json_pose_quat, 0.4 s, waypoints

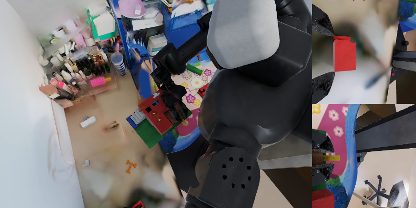R 133 7 62, -66 24 -71, 34 94 1, 21. L 98 487 60, -20 -46 -87, -91 42 -1, 77. Camera 111 304 1000, 17 -30 -94, -86 -51 0
{"right": {"position": [0.133, 0.007, 0.062], "rotation": [0.376, -0.158, -0.910, -0.069], "gripper": 0.021}, "left": {"position": [0.098, 0.487, 0.060], "rotation": [0.216, 0.520, -0.814, 0.144], "gripper": 0.077}}

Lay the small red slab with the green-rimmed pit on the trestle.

{"right": {"gripper": 0.022}, "left": {"position": [0.089, 0.476, 0.040], "rotation": [0.222, 0.516, -0.815, 0.140], "gripper": 0.038}}
